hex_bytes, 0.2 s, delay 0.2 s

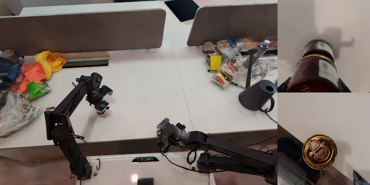R 130 833 238, -32 87 37, 75 -1 66, 87. L -242 826 409, 0 100 -2, 79 -1 -62, 52. Camera 911, -1 85 52, 100 2 0

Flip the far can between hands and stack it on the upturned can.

80A8088E18008008000117FD7FC85C7FE7FD7FE957
